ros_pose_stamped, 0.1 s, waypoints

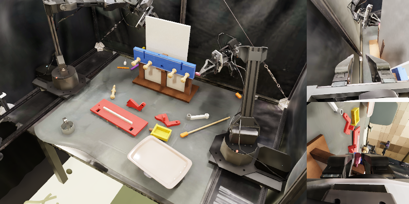R 268 -194 163, -85 38 -35, -39 -2 92, 14. L 367 93 290, 23 -82 -52, -96 -9 -27, 34. Camera -682 -461 855, 64 36 -68, 49 -87 0
right_pose: {position: {x: 0.2682, y: -0.1942, z: 0.1626}, orientation: {x: 0.509, y: -0.646, z: -0.503, w: 0.265}}
right_gripper: {position: 0.0138}
left_pose: {position: {x: 0.3670, y: 0.0934, z: 0.2900}, orientation: {x: 0.598, y: -0.634, z: 0.433, w: 0.230}}
left_gripper: {position: 0.0336}

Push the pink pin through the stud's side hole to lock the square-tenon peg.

right_pose: {position: {x: 0.2670, y: -0.1796, z: 0.1628}, orientation: {x: 0.505, y: -0.648, z: -0.504, w: 0.265}}
right_gripper: {position: 0.0000}
left_pose: {position: {x: 0.3672, y: 0.0937, z: 0.2896}, orientation: {x: 0.596, y: -0.636, z: 0.433, w: 0.230}}
left_gripper: {position: 0.0339}
